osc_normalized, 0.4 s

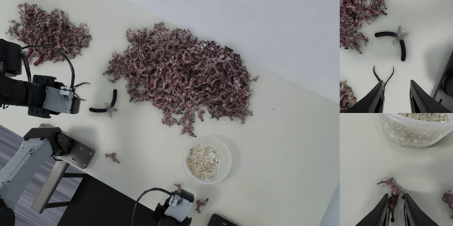R 29 -89 20, 64 3 -77, 6 -100 2, 21. L 139 316 135, 24 -28 -93, -94 -32 -14, 36. Camera 152 6 753, 13 6 -99, 45 -89 0

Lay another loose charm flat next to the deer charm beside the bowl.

[0.003, -0.004, -0.002, -0.012, 0.002, 0.002, 0.29, 0.000, 0.000, 0.000, 0.000, 0.000, 0.000, 0.25]
